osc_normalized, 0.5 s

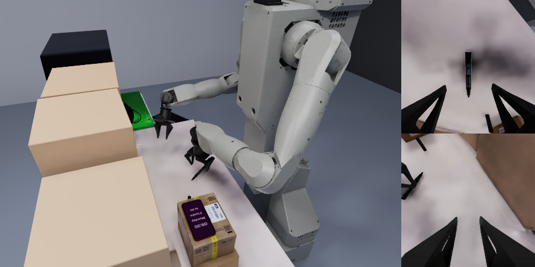R 465 -279 113, 31 53 -79, 87 -50 1, 44. L 330 -56 49, -1 0 -100, -60 80 1, 89. Camera 642 845 900, -27 -78 -56, -94 33 0

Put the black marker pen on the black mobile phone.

[-0.002, 0.001, -0.001, 0.003, 0.003, 0.001, 0.01, 0.001, -0.008, -0.156, -0.003, -0.001, -0.052, 0.01]
